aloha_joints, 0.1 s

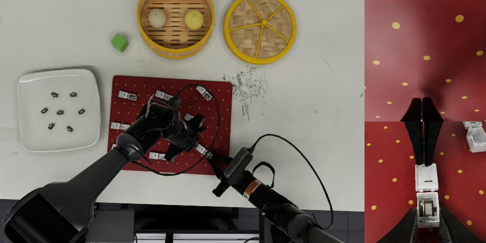R joints 34 98 -6 -18 -51 0, 198 -89 23, 48 65 -59, 81 -59 1, 15. L joints -42 118 -77 -32 56 -76, 238 -30 26, -26 -37 -89, 81 -59 0, 0. Camera 267 6 696, 5 0 -100, 3 -100 1
[-0.734, 2.054, -1.351, -0.561, 0.969, -1.318, 0.00, 0.598, 1.711, -0.113, -0.312, -0.895, -0.002, 0.15]

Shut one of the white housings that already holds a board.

[-0.725, 2.058, -1.346, -0.561, 0.961, -1.308, 0.00, 0.586, 1.703, -0.120, -0.340, -0.895, 0.016, 0.06]
